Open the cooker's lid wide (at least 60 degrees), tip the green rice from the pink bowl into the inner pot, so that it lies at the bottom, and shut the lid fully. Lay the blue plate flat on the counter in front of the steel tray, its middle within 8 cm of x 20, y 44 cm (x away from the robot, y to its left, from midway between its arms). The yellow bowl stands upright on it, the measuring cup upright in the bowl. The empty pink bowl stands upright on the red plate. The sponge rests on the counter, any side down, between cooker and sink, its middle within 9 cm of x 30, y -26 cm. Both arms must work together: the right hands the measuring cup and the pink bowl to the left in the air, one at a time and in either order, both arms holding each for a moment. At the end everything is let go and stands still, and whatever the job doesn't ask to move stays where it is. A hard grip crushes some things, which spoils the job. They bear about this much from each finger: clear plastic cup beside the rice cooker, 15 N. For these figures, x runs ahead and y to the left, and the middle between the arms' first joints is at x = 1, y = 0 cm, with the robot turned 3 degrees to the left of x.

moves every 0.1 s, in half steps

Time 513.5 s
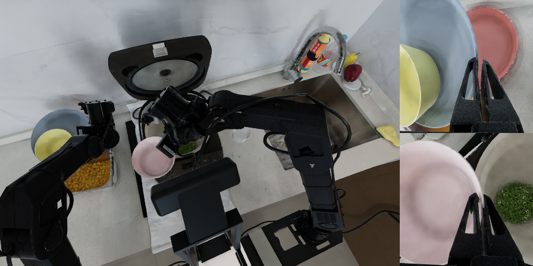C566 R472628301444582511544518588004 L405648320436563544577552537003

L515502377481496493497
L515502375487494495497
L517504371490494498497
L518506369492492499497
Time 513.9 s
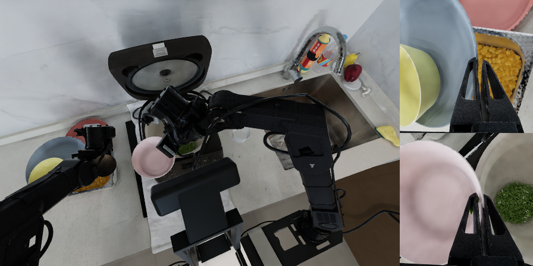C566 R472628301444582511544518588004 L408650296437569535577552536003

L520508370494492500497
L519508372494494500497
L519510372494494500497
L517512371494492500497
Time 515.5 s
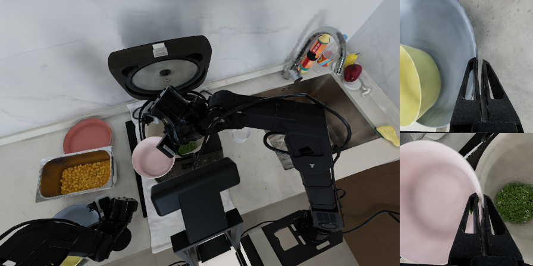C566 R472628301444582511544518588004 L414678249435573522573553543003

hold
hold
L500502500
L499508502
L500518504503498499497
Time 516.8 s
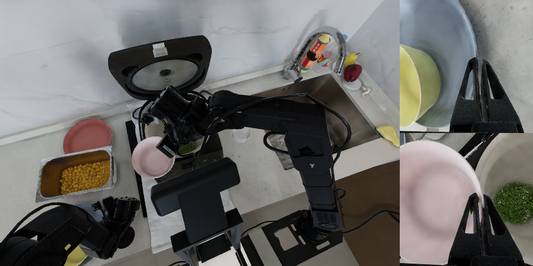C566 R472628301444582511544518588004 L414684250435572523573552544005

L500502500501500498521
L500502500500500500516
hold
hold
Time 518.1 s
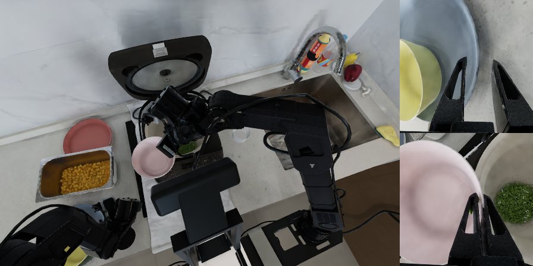C566 R472628301444582511544518588004 L416683248435573522573553543023

L537448504500506496500
L554442526496520490506
L566442546491532484506
L576438563491542475505
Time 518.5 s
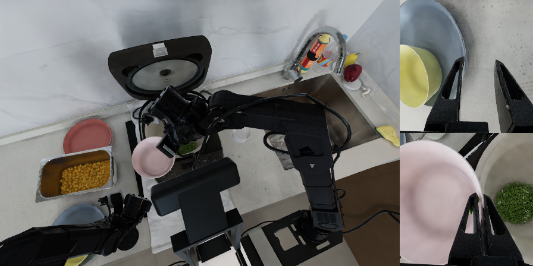C566 R472628301444582511544518588004 L424674252442577525580550532028

L580434569490550472500
L577424565493552474500
L575416556495552474500
L569406543497554475500
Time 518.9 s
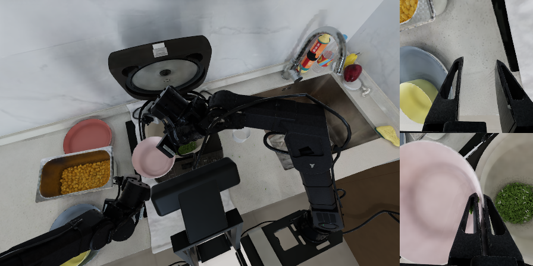C566 R472628301444582511544518588004 L441660264471589535593534489030

L564398534501556477500
L558390521505556476506
R499500493 L559382519510556474506
R496508488 L550374509514554475506
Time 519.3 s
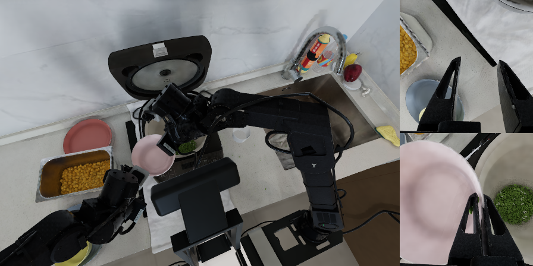C566 R472626302443581512545518588004 L452643267498592540587522456035

R500506500 L539380490512556481500
L532382478514556480500
L526384474516554481500
L527412487515542484500
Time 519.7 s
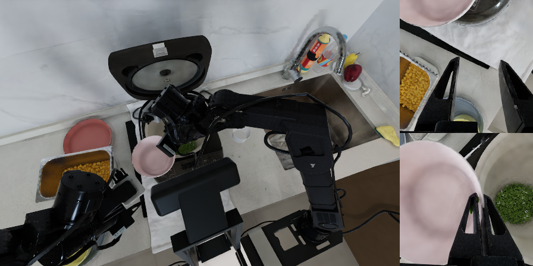C566 R472627301444582512545518588004 L460619263528586543563517424038

L535438505513532488500
L546484531507518494500
L555516550501508498500
L548526547
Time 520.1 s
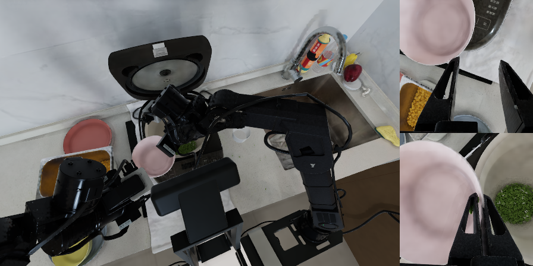C566 R472627301444582512545518588004 L468616269536583542554518418038

L533520535
L517506517
L506498507
hold
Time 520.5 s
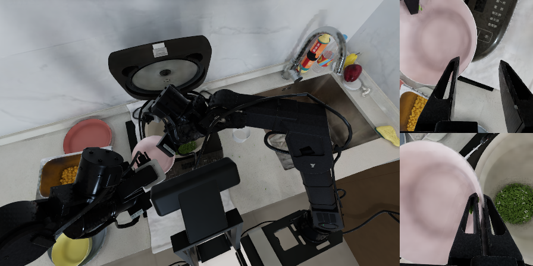C566 R472627301444582512545518588004 L471618272536583542554518418038

hold
hold
L503504503
L506510507
L512524513
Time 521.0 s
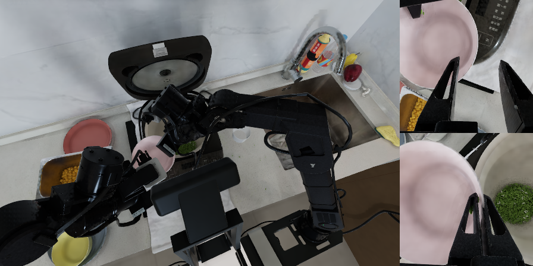C566 R472627301444582512545518588004 L472618274537582543554519418038

L517536517
L519542518499500504500
L519542518
L514534514
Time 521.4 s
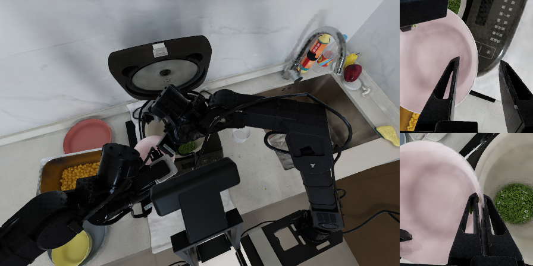C566 R472627301444582512545518588004 L476624277537582543554519418038

L506526511
L502514505499500502461
L499506502499500502461
L498502499499500502476
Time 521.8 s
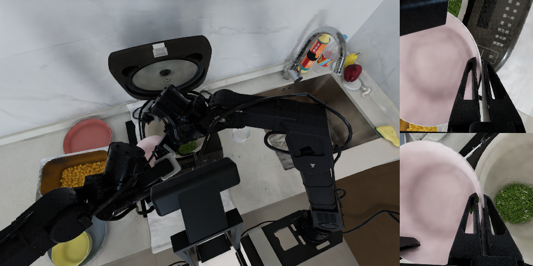C566 R472627301444582512544518588004 L477627279536583543554519418005

L501502498499500502495
L501504498499500502495
L498504499499500502495
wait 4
R500500500500500500532
R500500500500498500532
R501500498498498499524
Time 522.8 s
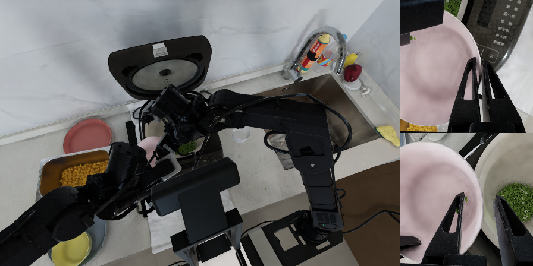C566 R472627301444582512545518588030 L477627279535583543554520418005

R500500500498500499506 L500496500
L500496500
hold
hold
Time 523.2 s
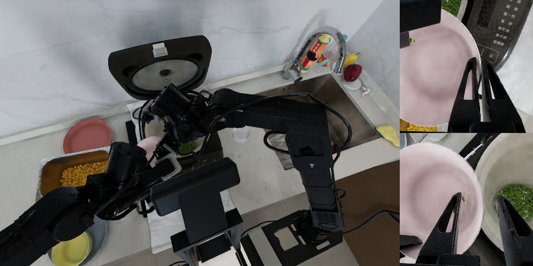C566 R472627301444582511544518588035 L477627279535583543554520418005

R507492499
R514480497
R539464498503500503511 L489496496501494498496
R560452500507500505511 L476494490499488497496
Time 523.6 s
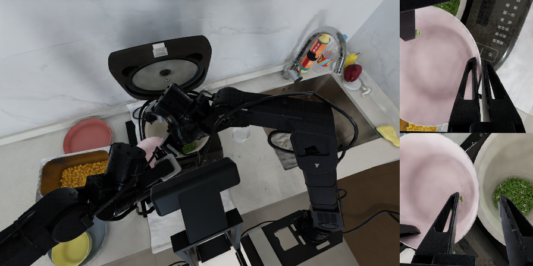C566 R477626301445583511544517588042 L476627278535583543555519419005

R596458513513498510520 L448490490499476497496
R617468525517496516514 L424488496501466498496
R649488536519500512520 L403496517500454500496
R650484538523502518514 L401504538500450500496
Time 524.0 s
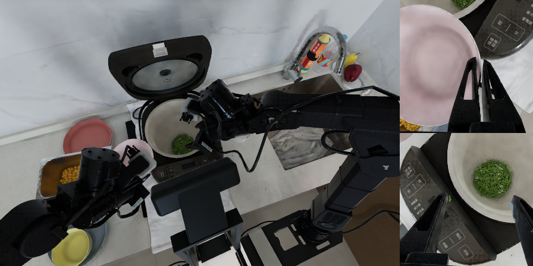C566 R497625305440578517539510592067 L462626279525583549573517434005

R651488537523502518519 L399514554499448502496
R651494537523502518512 L399518563501446503496
R641514541520504514513 L400520568502446501496
R631532544517508511508 L400520568502446501496
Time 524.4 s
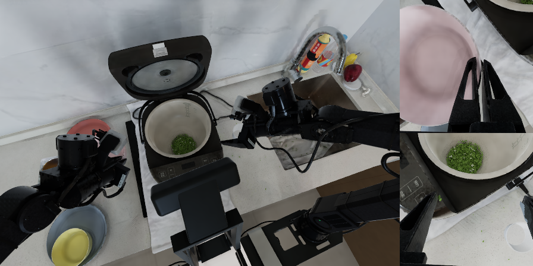C566 R522627311431568524535503594086 L443630290506583555592517464005

R616562549512510509511 L400526572500450500496
R607584551507512505507 L401532575499452502496
R604602552502514501510 L402544579499456502496
R600610551497512501507 L402552584501460503496
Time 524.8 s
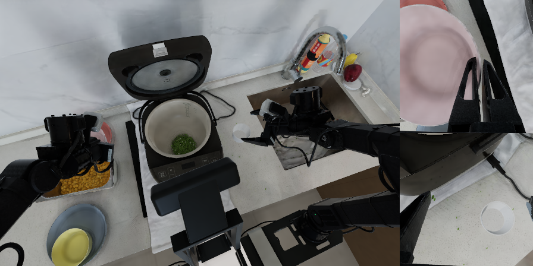C566 R541640320427561531538498593099 L425636304489584554598517494005

R587614541495510502500 L401558586501460503496
R575618534495510502500 L403560586500460500496
R551618518495506502500 L406560585500462500496
R534616507493504501500 L405562583499464502496
